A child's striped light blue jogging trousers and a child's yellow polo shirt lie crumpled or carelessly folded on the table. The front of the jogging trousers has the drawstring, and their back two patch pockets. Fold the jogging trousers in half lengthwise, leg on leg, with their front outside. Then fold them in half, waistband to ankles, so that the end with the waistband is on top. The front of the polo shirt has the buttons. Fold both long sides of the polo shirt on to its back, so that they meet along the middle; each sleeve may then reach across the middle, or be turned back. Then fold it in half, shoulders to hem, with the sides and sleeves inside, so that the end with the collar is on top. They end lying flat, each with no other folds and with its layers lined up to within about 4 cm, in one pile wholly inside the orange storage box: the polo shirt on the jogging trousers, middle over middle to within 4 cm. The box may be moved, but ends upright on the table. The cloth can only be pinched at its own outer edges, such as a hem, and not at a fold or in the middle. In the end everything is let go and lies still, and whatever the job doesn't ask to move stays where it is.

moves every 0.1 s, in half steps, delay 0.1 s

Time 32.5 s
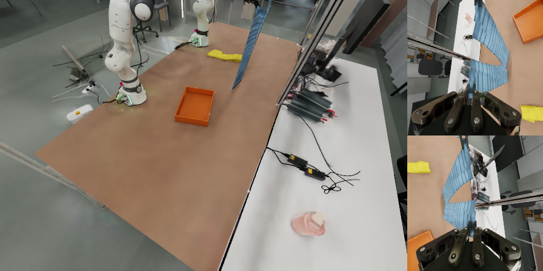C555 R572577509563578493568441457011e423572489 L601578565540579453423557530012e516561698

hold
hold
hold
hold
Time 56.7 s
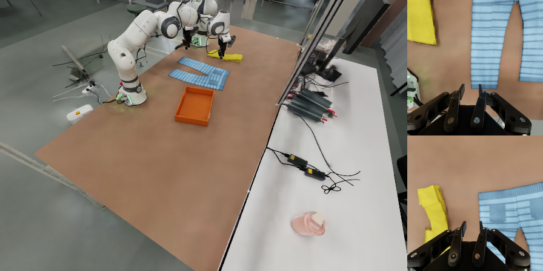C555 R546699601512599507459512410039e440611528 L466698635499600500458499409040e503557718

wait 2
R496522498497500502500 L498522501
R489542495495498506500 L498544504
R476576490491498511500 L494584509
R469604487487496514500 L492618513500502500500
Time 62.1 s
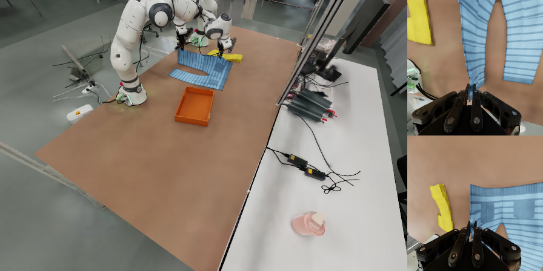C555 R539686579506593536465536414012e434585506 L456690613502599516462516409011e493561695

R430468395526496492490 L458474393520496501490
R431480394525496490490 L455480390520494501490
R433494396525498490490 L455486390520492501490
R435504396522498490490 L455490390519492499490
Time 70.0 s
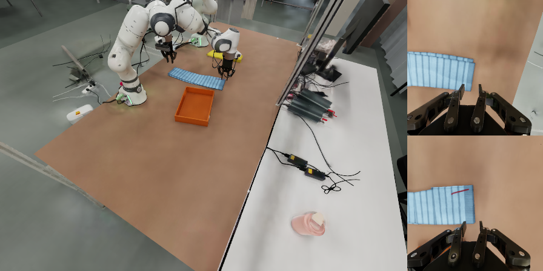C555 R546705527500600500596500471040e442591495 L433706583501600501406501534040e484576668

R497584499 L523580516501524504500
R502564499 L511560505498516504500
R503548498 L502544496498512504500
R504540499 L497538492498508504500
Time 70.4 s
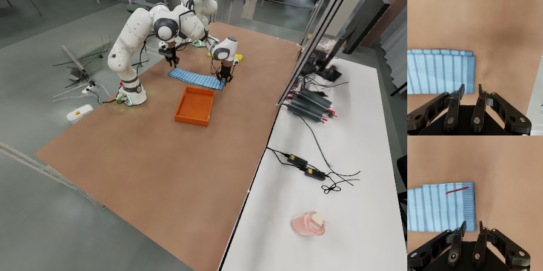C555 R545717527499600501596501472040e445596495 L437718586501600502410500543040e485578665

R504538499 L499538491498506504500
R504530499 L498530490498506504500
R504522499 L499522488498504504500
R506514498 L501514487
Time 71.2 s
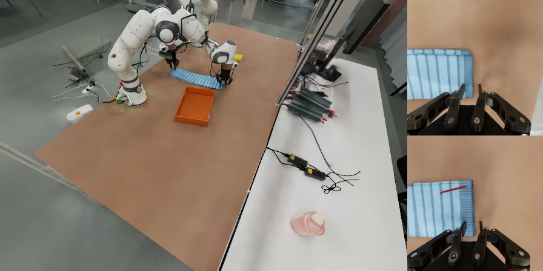C555 R546722527500600501596500472031e447598495 L436722586500600502411499545031e484580663

R501506497500498500477 L499512496501502502477
R494508499501498502488 L497512499501502502488
R496506501501498502488 L497512499500500500488
R496506501501500502488 L497512499500500500488
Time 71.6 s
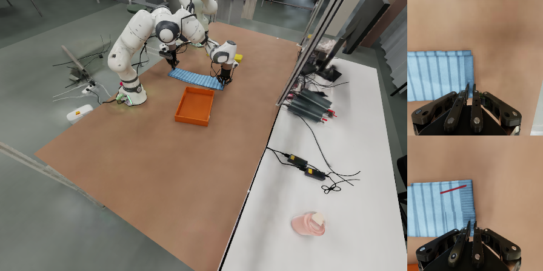C555 R546722527501600501596500473012e447598495 L437722585500600501411499546012e485580663

R496506501 L497510499
R496506501 L497510499
R496506501 L497510499
R496506501 L497510499
R496506501 L497510499
R496506501 L497510499
R496506501 L497510499
R496506501 L497510499
R496506501 L497510499
R496506501 L497510499
R496506501 L497510499
R496506501 L497510499
R496506501 L497510499
R496506501 L497510499
R496506501 L497510499
R496506501 L497510499
R496506501 L497510499
R491482501 L503488498
R485460503 L509466496
R479438505 L514444495
R473416507 L520422494
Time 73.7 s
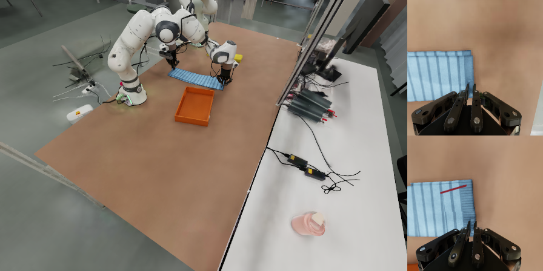C555 R546722527501600501596500473012e447598495 L437722585500600501411499546012e485580663

R476418507 L519424496
R480426506 L514430503
R483442504 L508444512
R486456505 L503458515
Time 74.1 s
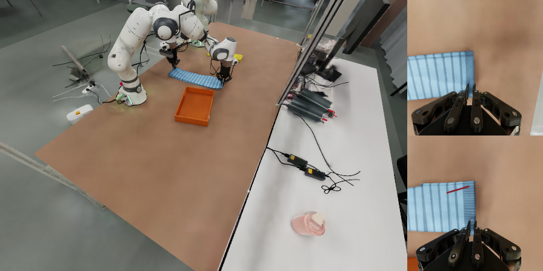C555 R545717527500600501596500473012e445594495 L439717582500600499411500546012e486578664

R489462505 L503464518
R491466504 L503466518
R494472502 L503468515
R497484502 L502474510
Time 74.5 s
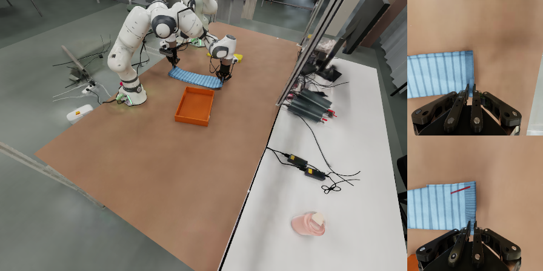C555 R543713528500600501596501473012e443592494 L439715583500600501411500546012e486577666

R498496501 L503484508
R501504502 L503496508
R503508501 L502506506
R506506501 L499508503
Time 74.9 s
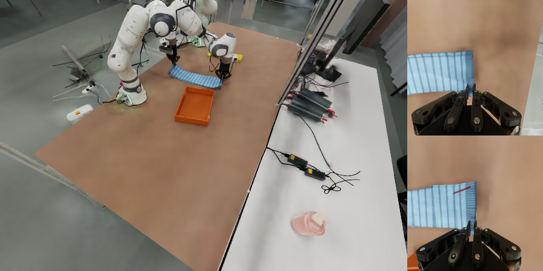C555 R542711528500600502596501473012e442590494 L439711584500600501411500546012e487575668

R506504501 L499506498
R507504500 L497504495
R507504500 L495502493
R507504503 L495502493
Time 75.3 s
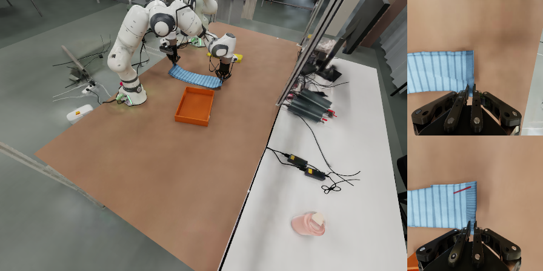C555 R542711528500600501596501473012e442590494 L440712585500600502411499546012e487575668

R507504503 L495502493
R507504503 L495502493
R507504503 L497504495
R507504503 L498504497
R507504503 L498504497
R507502503 L498504497
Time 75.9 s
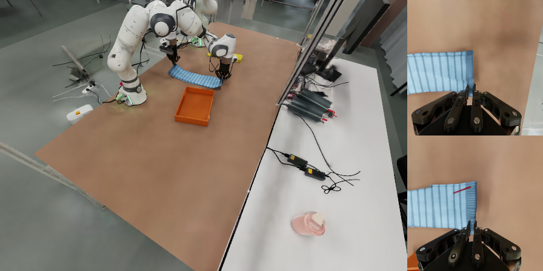C555 R542711528500600502596501472012e442590494 L439711585500600501411499546012e487575668

R506500501 L499504498
R504500502 L499504498
L499504498
L499504498
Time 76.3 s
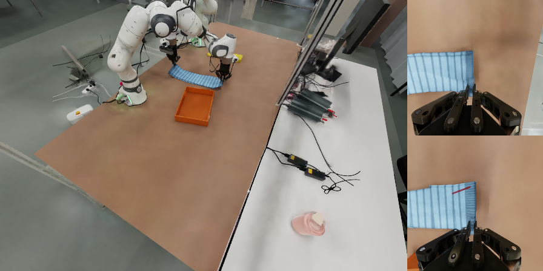C555 R543712528500600502596501472012e442591494 L439711585500600501411499546012e487575668

L499504498
L499502498
hold
hold
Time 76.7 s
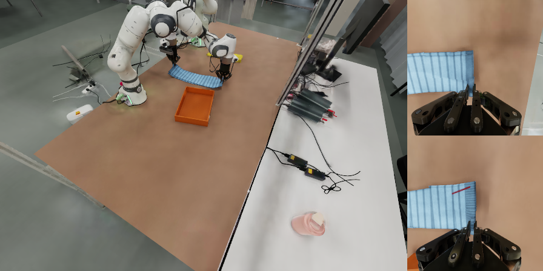C555 R543712528500600502596501472012e442591494 L439712585500600501411499546012e487575668

L499498496
hold
hold
hold
hold
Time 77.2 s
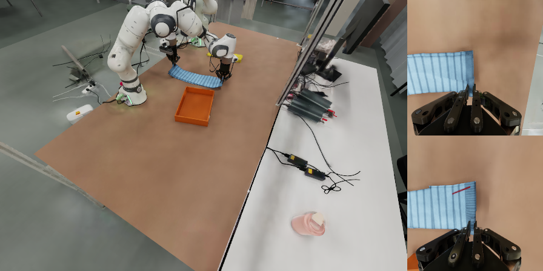C555 R543712528500600502596501472012e442591494 L439712584500600501411499546012e487575667

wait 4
R489486498498502501490 L512486499498500497490
R480472499501506504490 L519472496497502495490
R458442500503512508490 L542442490493502486490
R438412502505518511490 L564412487490504478490
R419382503507524514490 L585382485484506470490
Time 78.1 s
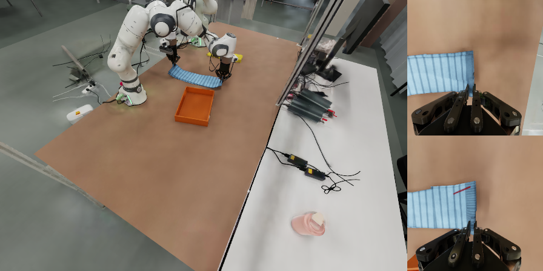C555 R542709529498600502595503470012e441590494 L440710583501600500411501546012e487575668

R404368498509528516490 L596364484482506466490
R393364489509532516490 L599356488477510467490
R389368480507534514490 L599358488478514469490
R384374466507540514490 L603362487478524472490
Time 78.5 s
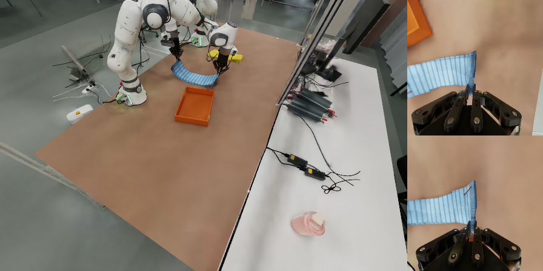C555 R532692530491599507590511458012e433580493 L451693578513599493415515550012e489569676

R381376458506546513490 L607366486477532474490
R378376443507554510490 L612368483480544478490
R377376432507560510490 L616368481479552480490
R374378417507566507490 L616370471479560480490
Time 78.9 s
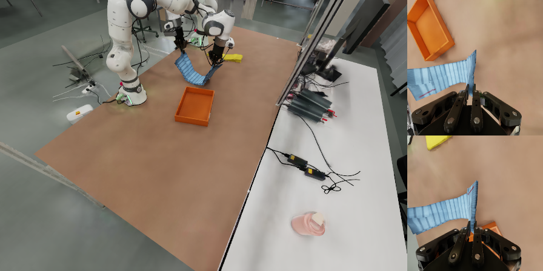C555 R520674525487598514577519439012e419570490 L464675572521596481426528561012e493564686

R375382407506570505490 L614374465476566483490
R378390397506574505490 L611384450476570483490
R379400392506576505490 L608392438474574484490
R387420386505576504490 L600412416473572485490
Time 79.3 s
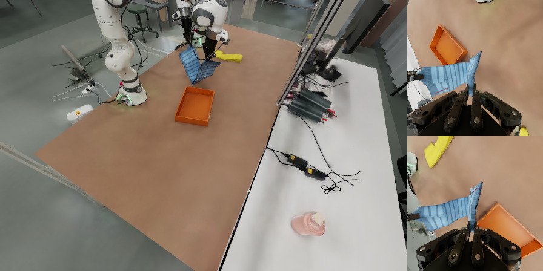C555 R506656512489597521551524417012e399561488 L480657562518592465452540578012e498560696

R396436385504576502490 L589430400475570488490
R408456381503570501490 L576452384475564493490
R418470379502566499490 L565466365475560493490
R432482374502558499490 L554480343475552495490
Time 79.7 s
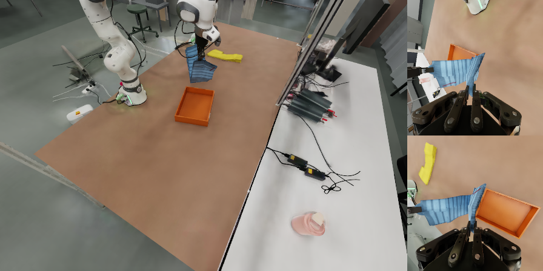C555 R494645494495597524518525405012e381558487 L494645548507586449485552584012e502560695

R443490372503552498490 L547492326476546497490
R455498378503542498490 L537498328479538498490
R462502385502536499490 L529500334480532499490
R470504411500528500490 L517496364483522500490
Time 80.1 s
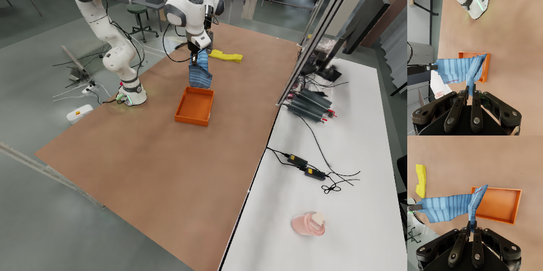C555 R488643474502596526494526404012e374558487 L503645527495580440506560580012e504566681

R475504432497522499490 L511490393486516500490
R481502462497512499490 L503486430490510502490
R484504480496508501490 L496482459492506503490
R486504490494504499490 L494482480494502502490
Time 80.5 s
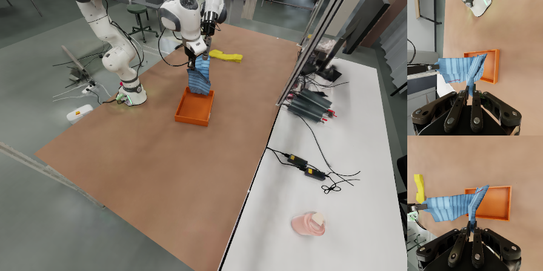C555 R486643465504596528485528405012e373558486 L506646512490577437513564576012e508573669

R485504493 L493484493
R485504493 L492486496
R485504493 L493488497
R487502495 L497492499
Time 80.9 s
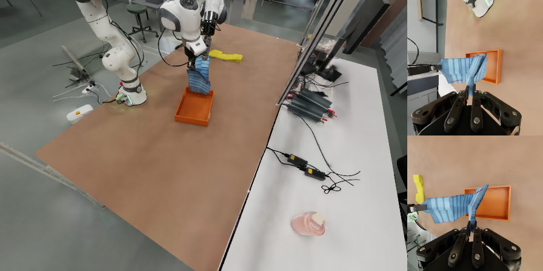C555 R486643464504596527484527405012e373558486 L505645510489576436513565575012e508574668

R489500498 L500496500
R493498500
R496498501
hold
